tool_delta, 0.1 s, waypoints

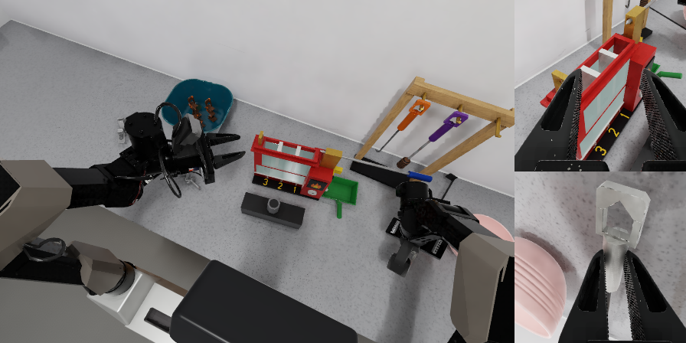R 431 683 97, 48 87 -13, -67 45 58, 16. L -44 448 269, 94 14 31, 31 0 -95, 40. Camera 727, 0 91 42, 100 0 0

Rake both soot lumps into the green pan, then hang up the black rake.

R496496494501497501484 L499499500501499499500
